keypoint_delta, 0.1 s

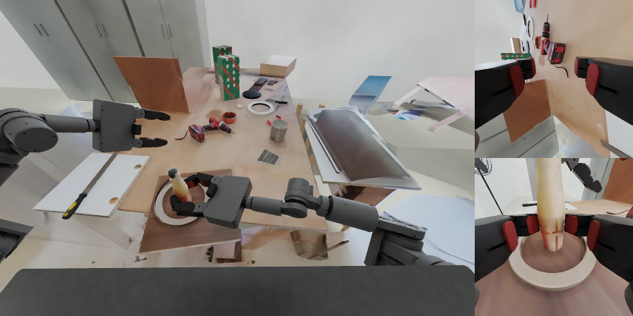R -239 561 374, -90 27 34, 35 0 93, 31. L -369 461 666, 35 57 74, -25 82 -51, 106. Base. Head 0 46. Camera 657, -1 71 71, 100 1 0

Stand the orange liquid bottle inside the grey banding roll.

R500501500503500508496500491 L500500500501496502499504498 B500500500 E500500
